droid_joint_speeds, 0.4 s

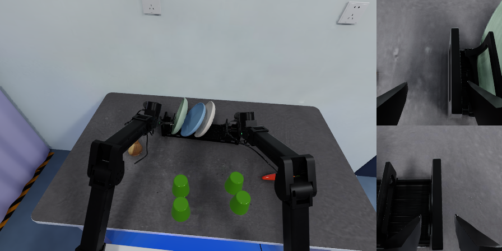R joints 13 131 105 -18 11 10, 604 -211 80, 71 -4 -70, -5 -100 1, 37. L joints -12 136 114 -23 -8 -7, 621 207 83, 72 0 -70, -1 -100 0, 66. Camera -66 15 798, 69 4 -72, 8 -100 2

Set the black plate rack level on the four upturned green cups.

[-0.02, 0.21, 0.21, 0.00, -0.02, -0.02, 0.60, -0.02, 0.26, 0.29, -0.05, 0.00, -0.01, 0.47]
